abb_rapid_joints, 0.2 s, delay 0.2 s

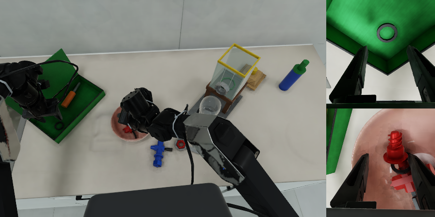R joints 46 142 -108 5 -7 55, 427 94 55, 49 48 -72, -9 -80 -59, 45. L joints 2 140 -130 71 -1 0, 444 353 62, 0 -1 -100, 4 -100 1, 50. Camera 98 -2 722, 47 -4 -88, -9 -100 0
T_ROB_R: MoveAbsJ [46.0,141.8,-107.6,5.3,-6.8,54.8], vmax, fine, tool0;
T_ROB_R: g_MoveTo 45.3;
T_ROB_L: MoveAbsJ [2.3,139.8,-130.0,70.7,-1.4,0.5], vmax, fine, tool0;
T_ROB_L: g_MoveTo 49.8;

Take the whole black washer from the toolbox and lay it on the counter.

T_ROB_R: MoveAbsJ [46.0,141.9,-107.7,5.3,-6.9,54.8], vmax, fine, tool0;
T_ROB_R: g_MoveTo 46.4;
T_ROB_L: MoveAbsJ [1.9,137.9,-120.6,62.5,-0.8,0.2], vmax, fine, tool0;
T_ROB_L: g_MoveTo 50.3;
